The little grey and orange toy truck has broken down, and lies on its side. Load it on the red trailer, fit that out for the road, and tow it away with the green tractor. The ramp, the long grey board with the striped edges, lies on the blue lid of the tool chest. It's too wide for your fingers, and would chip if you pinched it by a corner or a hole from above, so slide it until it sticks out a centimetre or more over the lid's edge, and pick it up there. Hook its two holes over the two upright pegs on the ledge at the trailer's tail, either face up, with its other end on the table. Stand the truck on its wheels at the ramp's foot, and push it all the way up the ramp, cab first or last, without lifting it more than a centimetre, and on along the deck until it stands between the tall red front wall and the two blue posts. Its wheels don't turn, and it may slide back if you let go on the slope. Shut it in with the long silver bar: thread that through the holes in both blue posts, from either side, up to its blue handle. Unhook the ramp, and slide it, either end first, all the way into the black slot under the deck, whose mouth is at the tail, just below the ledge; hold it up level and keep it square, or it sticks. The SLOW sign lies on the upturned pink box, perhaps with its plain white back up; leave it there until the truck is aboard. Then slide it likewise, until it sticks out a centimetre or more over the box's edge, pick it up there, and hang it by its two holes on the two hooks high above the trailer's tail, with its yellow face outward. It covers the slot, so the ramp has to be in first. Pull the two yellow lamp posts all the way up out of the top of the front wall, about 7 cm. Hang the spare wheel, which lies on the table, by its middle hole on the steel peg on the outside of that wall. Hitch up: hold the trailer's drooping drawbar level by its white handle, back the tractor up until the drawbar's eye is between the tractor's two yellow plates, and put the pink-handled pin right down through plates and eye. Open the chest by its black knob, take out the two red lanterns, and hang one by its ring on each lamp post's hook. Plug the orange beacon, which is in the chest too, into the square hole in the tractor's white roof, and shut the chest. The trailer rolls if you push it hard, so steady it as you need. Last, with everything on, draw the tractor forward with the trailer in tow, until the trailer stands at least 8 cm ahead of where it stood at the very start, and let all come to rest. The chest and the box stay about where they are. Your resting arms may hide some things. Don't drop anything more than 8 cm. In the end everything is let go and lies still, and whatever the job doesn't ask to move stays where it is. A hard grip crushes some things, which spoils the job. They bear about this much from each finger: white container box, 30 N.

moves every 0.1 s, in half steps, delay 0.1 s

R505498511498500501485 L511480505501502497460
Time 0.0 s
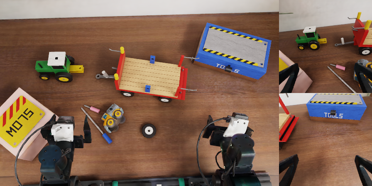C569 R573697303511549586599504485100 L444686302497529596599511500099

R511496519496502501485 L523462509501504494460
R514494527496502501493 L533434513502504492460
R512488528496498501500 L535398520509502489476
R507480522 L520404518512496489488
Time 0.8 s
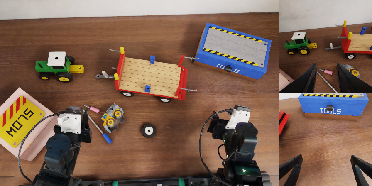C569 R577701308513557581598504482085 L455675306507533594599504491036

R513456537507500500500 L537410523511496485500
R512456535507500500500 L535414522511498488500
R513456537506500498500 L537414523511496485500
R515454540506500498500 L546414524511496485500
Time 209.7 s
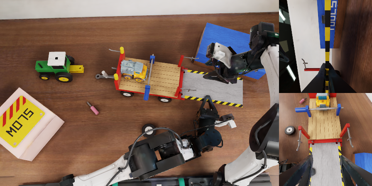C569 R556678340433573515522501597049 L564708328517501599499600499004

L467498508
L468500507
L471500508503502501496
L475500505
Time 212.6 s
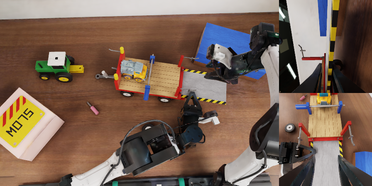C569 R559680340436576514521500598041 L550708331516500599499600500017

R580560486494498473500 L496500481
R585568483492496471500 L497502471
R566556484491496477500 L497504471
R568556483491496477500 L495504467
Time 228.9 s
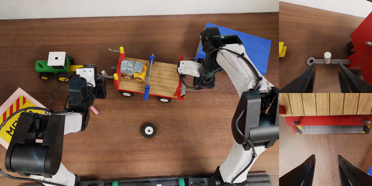C569 R555702339488599497518505598040 L461709348524550583596475487039

R481378496528484517500 L465474459492490498500
R469376497532482515500 L467470467496490498500
R461382493533482513500 L471476469493490497500
R450388488532480515500 L471482469492488496540
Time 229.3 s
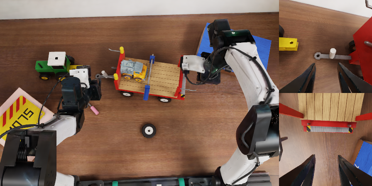C569 R553689339484599505512497599040 L457706344521555581596475492039

R444390482532476515500 L471480471495488496540
R443390481532476515500 L471476476495488496523
R460412484525482512500 L479480480498490497506
R450430476527482515500 L475474481498488497500
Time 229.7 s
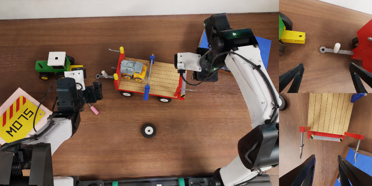C569 R544676337478596515501484599040 L453704340518560578597474498084

R435448469530478519500 L466468479496484498500
R442458465524480517500 L468466485501486497500
R445478455518480519500 L466456492503484498500
R445494458518480519500 L462456487498482497500
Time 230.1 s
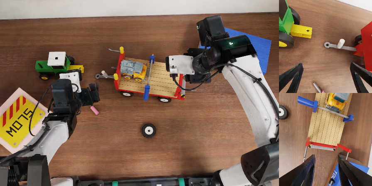C569 R535672336471592525494472596040 L450703337515564575596474503084

R436502449519478521500 L456452482496480498500
R433500444519478521500 L453446484499480498500
R436498445517478522500 L450446483499480498500
R437498446517480522500 L450448481497478499500
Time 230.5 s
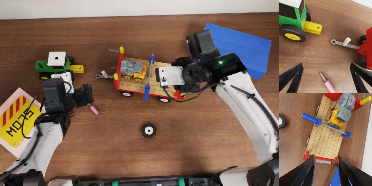C569 R523675331459585532485459590040 L443699332509571570596474514084

R439502450516480520500 L450448481497478499500
R441502449515482521500 L450448481496478501500
R443502449515482521500 L447448478496478501500
R446504450514482520500 L445446477496478501500
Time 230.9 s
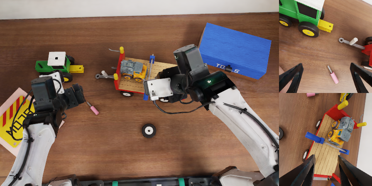C569 R513677327449578535480449584040 L437695328504576565594475524084

R447502451514482520500 L446446474496478501500
R448504453515482519500 L446446474494478502500
R451504453514482517500 L445446472494476502500
R454504454514484517500 L441446470492476503500
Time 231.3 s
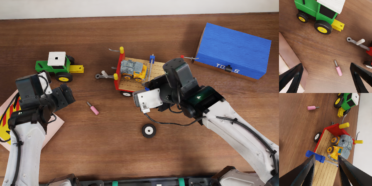C569 R501680322438569537476438575040 L428689322497583556590477538084

R455502456514484517500 L437446468492476503500
R458502456512484518500 L437446468491476504500
R460502459513484515500 L436448466489476505500
R460506459513484515500 L434454463486478505500
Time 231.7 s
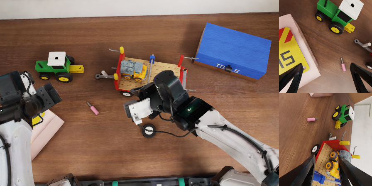C569 R493681318430561537475430567040 L420683316492587549585480549084

R459512458512484514500 L431456460483476504500
R460522459510484510500 L430456458482476505500
R462528463508484509500 L429456459482476505500
R464526464508486509500 L426456456480476506500
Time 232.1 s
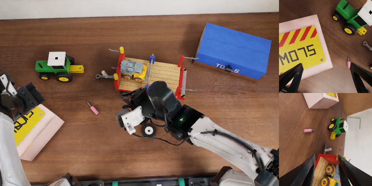C569 R483682314421550536477422558040 L410676310487592537577486562084

R464524464510486508500 L426460459481476504500
R465524466511484509500 L426464463481476504500
R466526468513486508500 L427472468481478501500
R467528467512486507500 L429476471480478499500
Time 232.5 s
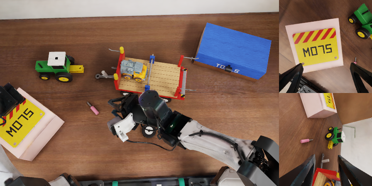C569 R474684310415541533479416550040 L399670304485596523568493573084

R465526463512484507500 L435482476483480500500
R466524468515484507500 L442484479486482500500
R463524467516484509500 L463490484491488501500
R461526464516482509500 L479492487497492502500
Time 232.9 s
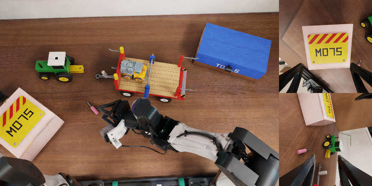C569 R465687306409531528482410539040 L388667301486598512560499580084

R460528462515482507500 L493494490
R458524463516482509500 L496494491
R450516462520480511500 L496496491
R441510463522478514500 L496496491
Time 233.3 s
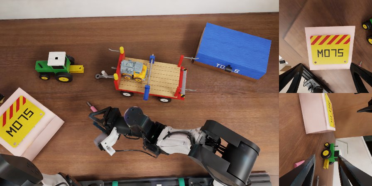C569 R457693300406525522483406531040 L388667300486598512559499580084

R432502464524476517500 L497496492
R429500464525476519500 L499496496
R432500464525476519500 L499496498
R440498466524478517500 L499496498
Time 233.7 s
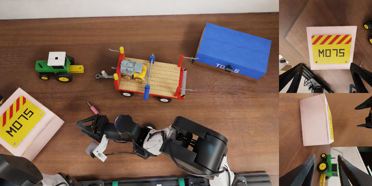C569 R446696296402515515488403520040 L387667300485598511559500581084

R451494471522480514500 L500496500
R470486481516486509500
R474482484514488510500
R475480485513490513500
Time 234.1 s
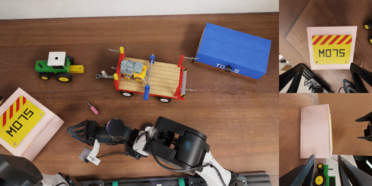C569 R438699292401508507492401510040 L387667300485598511559500581084

R474486484512490511500
R478490486510490508500
R482484488510492508500
R483480490511492509500
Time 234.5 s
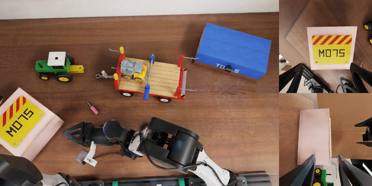C569 R435700290400505503495400507040 L387667300485598511558500581084

R482482488510492510500
R482484488508492509500
R486486490507494507500
R493482493506494505500
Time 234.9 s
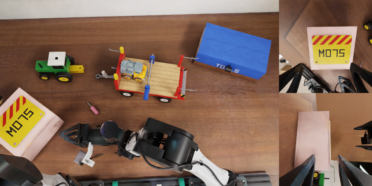C569 R432701288400503501497400504040 L387667300485598511558500581084

R498478497506496505500
R498478497506496505500
R499478498506498505500
R497478499503498505500
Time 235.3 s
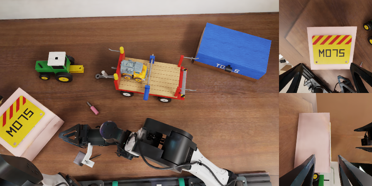C569 R431701288400502500498400503040 L387667300485598511558500581084

R500480500503498505500
R500482500
R500484500
R499486503
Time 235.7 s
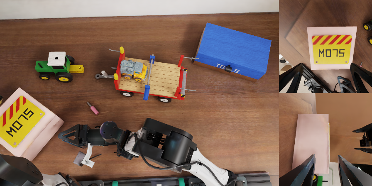C569 R431700288400501499499400502040 L387667300485598511558500581084

R499486503
R499486503
R499488503
R499488503
R499488503
R499488503
R499488503
R499492503
R501496502
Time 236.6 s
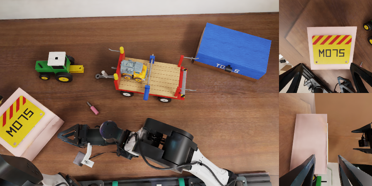C569 R431698288400500498500400501040 L387667300485598511558500581084

hold
hold
L490526510
L478552517
L471578525
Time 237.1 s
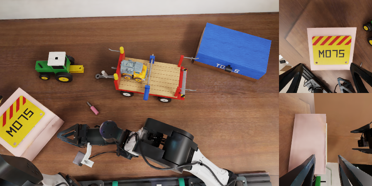C569 R431698288400500498500400501040 L385667302482597514558499581084

L475600520493500493500
L479600515489500491500
L480604514488500489500
L479600515490500490500
